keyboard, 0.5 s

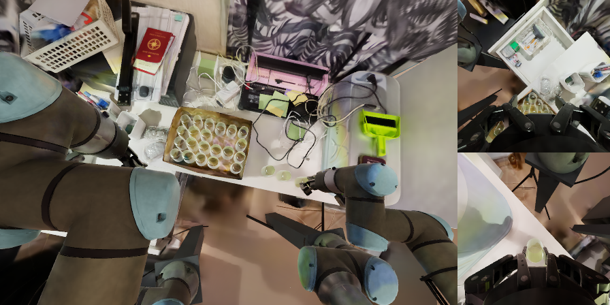R 371 668 21, 0 100 1, -82 0 -57, 39. L -223 480 93, -2 100 -2, -57 0 82, 88. Camera 722, 8 98 20, 100 -8 0

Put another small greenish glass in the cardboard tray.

R> a19 r66 w8 x39
